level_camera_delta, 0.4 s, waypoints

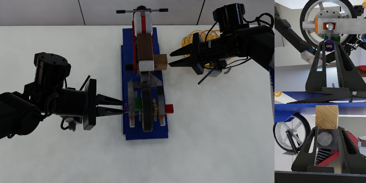R 105 591 400, -82 56 13, -16 0 -99, 31. L -41 543 230, 91 41 7, -5 -6 100, 17. Camera 684, 0 89 45, 100 0 0

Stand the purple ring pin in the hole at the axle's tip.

R501500500500500500499 L499510501500500500494
